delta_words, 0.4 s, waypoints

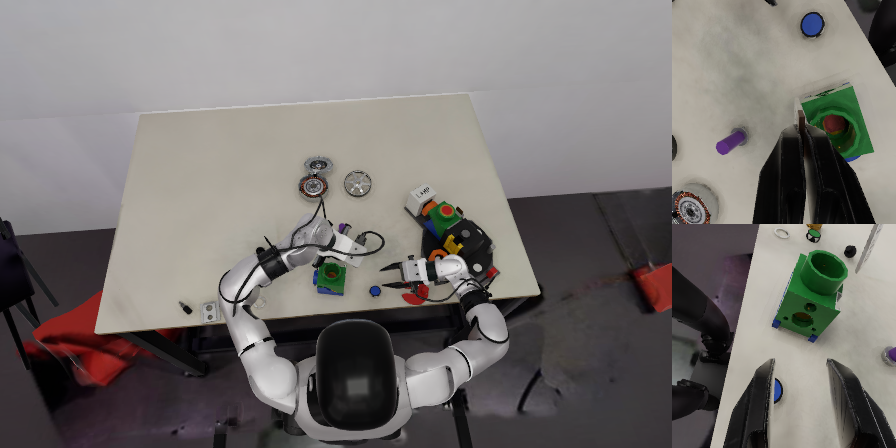R 128 942 381, -92 40 1, -12 -30 95, 32. L 20 873 408, 37 92 8, -46 26 -85, 2. Camera 1049, 0 87 50, 100 0 0

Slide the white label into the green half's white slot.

R left 24 up 1 away 11 tipaway 7 cw 12 tipright 9 open 28 L left 3 down 23 away 24 tipnear 11 ccw 17 tipleft 5 close 2
